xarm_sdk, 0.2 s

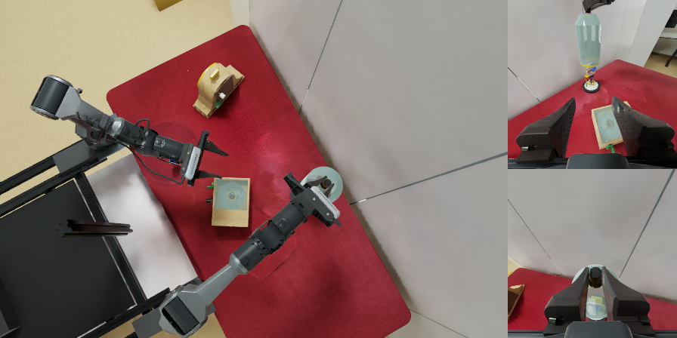R 506 -202 385, 89 21 -41, 23 -97 0, 19. L 291 -6 252, 69 -65 -34, -69 -73 0, 61. Camera 283 -223 1397, 8 14 -99, 88 -48 0
right.set_servo_cartesian([506.3, -202.0, 385.4, 179.6, -65.9, 13.6])
right.set_gripper_position(160)
left.set_servo_cartesian([291.2, -5.6, 252.5, -179.4, -70.3, -43.9])
left.set_gripper_position(520)

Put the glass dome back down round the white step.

right.set_servo_cartesian([507.3, -204.7, 363.3, 181.2, -65.5, 11.6])
right.set_gripper_position(0)
left.set_servo_cartesian([291.3, -5.6, 252.5, -179.5, -70.3, -43.8])
left.set_gripper_position(512)
